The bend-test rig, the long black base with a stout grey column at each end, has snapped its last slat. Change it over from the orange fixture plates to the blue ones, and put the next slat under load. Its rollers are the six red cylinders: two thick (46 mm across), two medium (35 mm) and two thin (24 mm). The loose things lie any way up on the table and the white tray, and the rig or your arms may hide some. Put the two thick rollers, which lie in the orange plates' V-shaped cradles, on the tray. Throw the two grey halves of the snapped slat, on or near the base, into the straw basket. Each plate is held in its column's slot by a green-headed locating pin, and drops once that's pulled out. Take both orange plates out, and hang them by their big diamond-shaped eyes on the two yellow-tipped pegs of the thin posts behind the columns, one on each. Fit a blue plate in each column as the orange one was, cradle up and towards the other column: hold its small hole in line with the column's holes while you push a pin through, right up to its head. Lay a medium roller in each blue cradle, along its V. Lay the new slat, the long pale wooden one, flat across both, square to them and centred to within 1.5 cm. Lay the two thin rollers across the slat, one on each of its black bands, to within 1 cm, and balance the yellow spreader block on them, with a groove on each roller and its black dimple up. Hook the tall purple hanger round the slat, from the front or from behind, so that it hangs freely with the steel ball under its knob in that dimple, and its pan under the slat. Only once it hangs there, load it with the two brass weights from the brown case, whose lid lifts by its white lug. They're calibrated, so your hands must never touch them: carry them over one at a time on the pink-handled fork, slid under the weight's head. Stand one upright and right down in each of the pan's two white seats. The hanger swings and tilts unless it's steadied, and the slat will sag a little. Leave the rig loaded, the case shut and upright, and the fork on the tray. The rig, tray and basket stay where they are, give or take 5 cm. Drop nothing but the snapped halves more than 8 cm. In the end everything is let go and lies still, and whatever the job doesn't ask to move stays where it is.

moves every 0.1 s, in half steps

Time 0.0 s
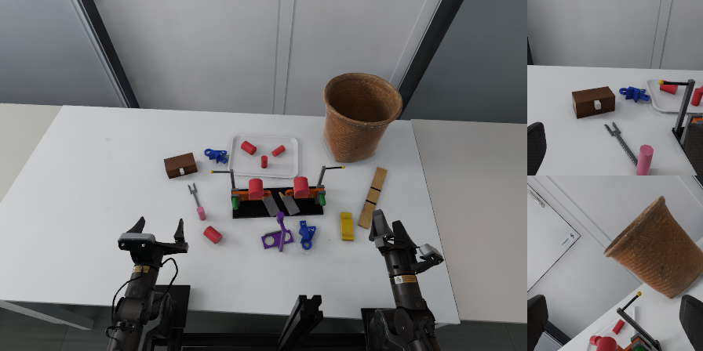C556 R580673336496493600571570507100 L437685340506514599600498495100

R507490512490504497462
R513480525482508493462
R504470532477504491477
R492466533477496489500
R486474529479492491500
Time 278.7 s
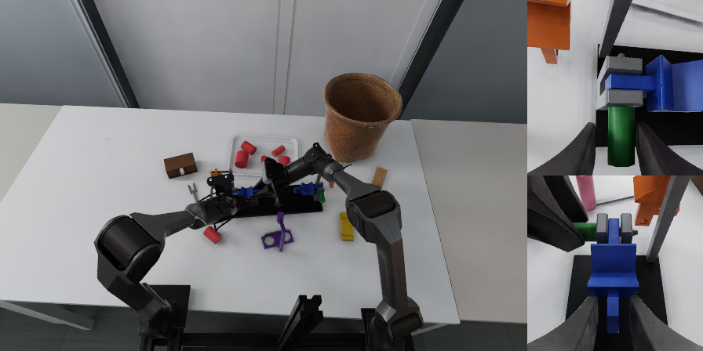C556 R497717380426566492491502600025 L480719370509585553598484508031

L503506486
L505506486
L505506486
L507506486
L507506486
L507506486
L507506486
L507506486
L505506488
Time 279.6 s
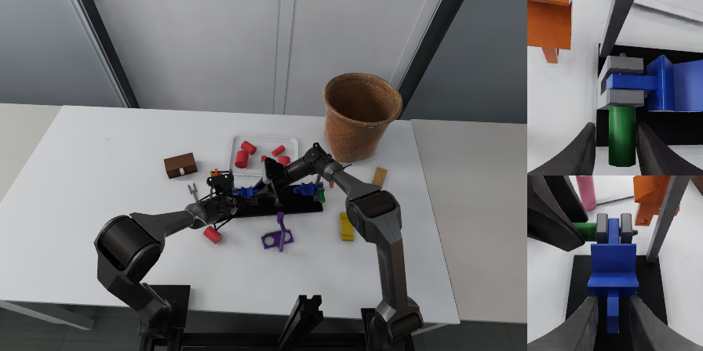C556 R497717380426566492491502600025 L480719370510585552598484509031

L503506490
L500504492
L500502494
L500502496
hold
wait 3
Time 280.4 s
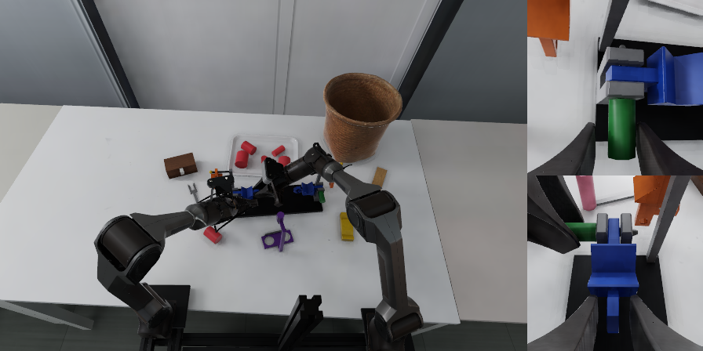C556 R497717380426566492491502600025 L480720369510585551598484509031

hold
hold
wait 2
R520484501 L497478486
R538468504 L496454472
R558458495500510500500 L497434482500502504532
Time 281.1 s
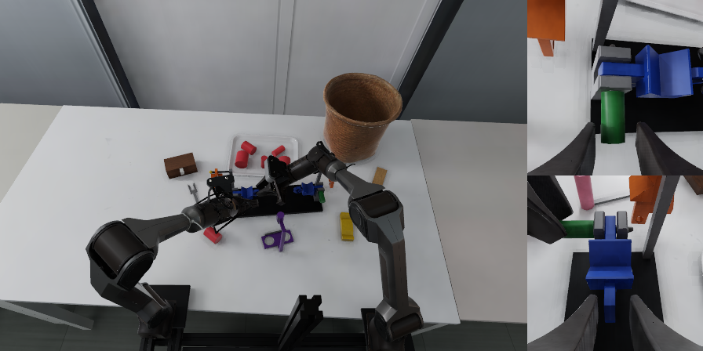C556 R500714381425566494493502600025 L481715366512584552598482506038

R569454482500516500500 L498426498498504508532
R567462474500520498500 L501422512496508508517
R559468477502524498500 L508424532498512508500
R555472477502528498500 L508428544496514508500
R555474477502530498500 L507432554497516510500
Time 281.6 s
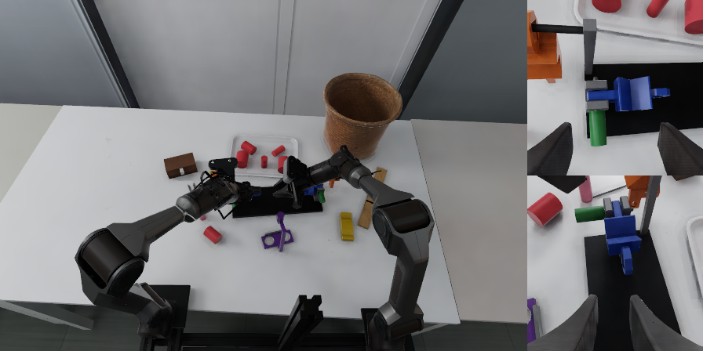C556 R514707375426568505508502600025 L483699371512585551599487499063

R537482486500522500500 L502460538496512508500
R537484486500524500500 L503472546496514508500
R543482480500526500500 L501476560494516508500
R553480475500532500500 L504470576495522510500
R537482484500524500500 L503478552496516506500
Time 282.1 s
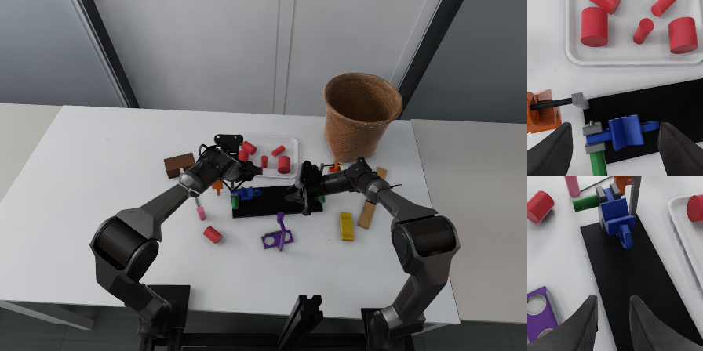C556 R523703370429568518525501597025 L484691383514586549599492487063

R537484486500524500500 L501494556496518506500
R543482482498526500500 L500506566496520506500
R553482475498532498500 L499510584496526508500
R537486484498524500500 L499510558498518504500
R539486484498524500500 L499518556498520504500
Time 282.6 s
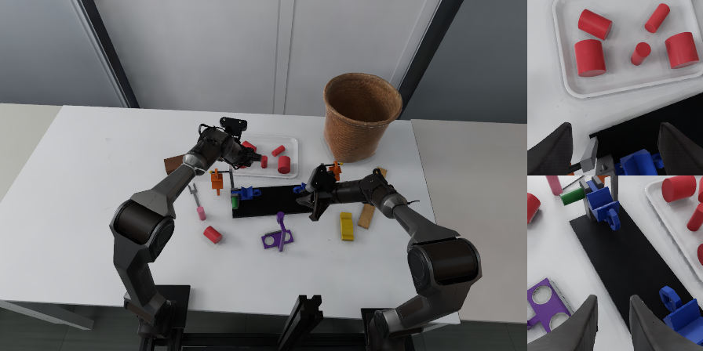C556 R531700365433569529542502591025 L485692396517587546596495472063

R545486480498526498500 L499528562498520502500
R553484475498530498500 L498536578498524504500
R539488484500522498500 L497528556498516502500
R541490482500522498500 L497530552500518502500
R547490477498526496500 L497536558500520500500
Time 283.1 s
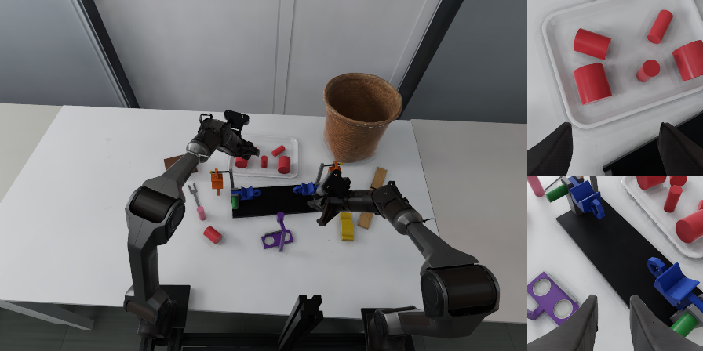C556 R539697361439569539557503582025 L485698408522588543591497459063

R555488473498530496500 L496544570502524502500
R539492484498522498500 L497534552500516500500
R543492482498524498500 L497536550500516500500
R553490477498528496500 L499540558502518500500
R555490475498530496500 L499540558502520502500
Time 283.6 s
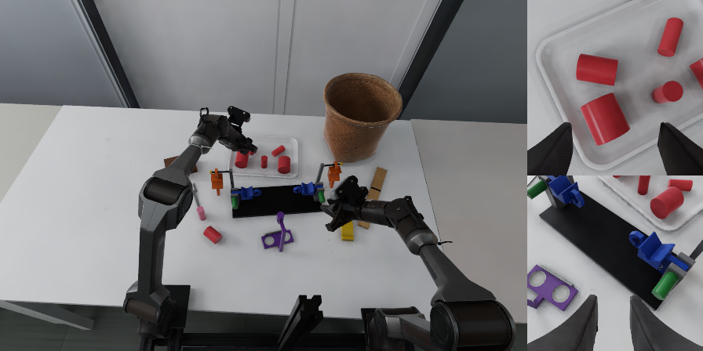C556 R548694355448570548571504571025 L485707420527587541585499447063

R564490470498536496500 L497546558502520502500
R572488466498542496500 L497548560502522502500
R557492475498532496500 L498534544502516500500
R559490475498534496500 L500532534500512500500
R568488470498538496500 L506532532500508500500
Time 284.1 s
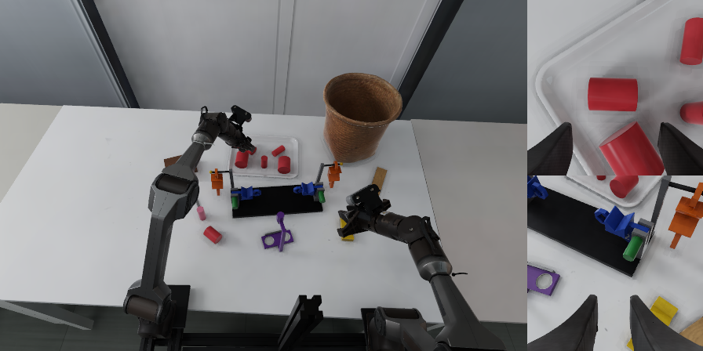C556 R560691349462572559586503551025 L485715430531587539578501437063

R555492475498530496500 L505524524
R553494473496530496500 L505524516
R552496471494528496500 L505520512
R545498476494524498500 L505514510
R541498478496522498500 L502508504
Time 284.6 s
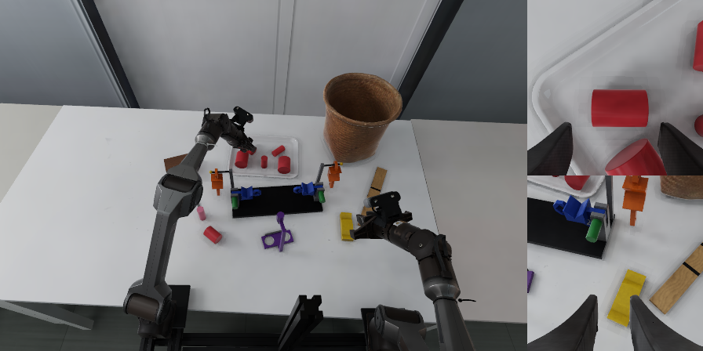C556 R571689344476573564595503532025 L486720433531587539577502436063

R537498480496520496500 L502504500
R535498480496520496500
R523500487496514498500
R521500489498510498500
R519500489498510498500
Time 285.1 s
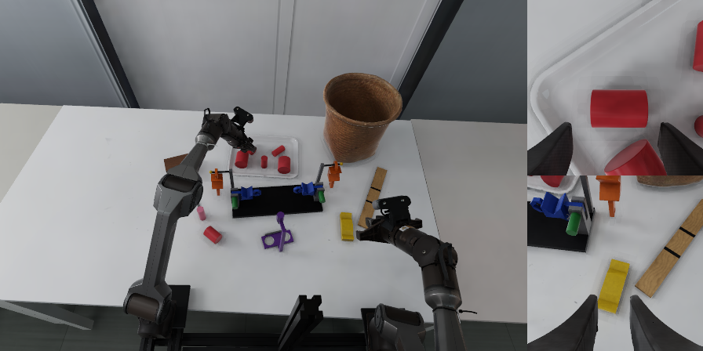C556 R576689342484574565598502521025 L486720433531587539577501436063

R519500489498510498500
R519500489498510498500
R522500491498510498500
R520500491498510496500
R516500491498508496500
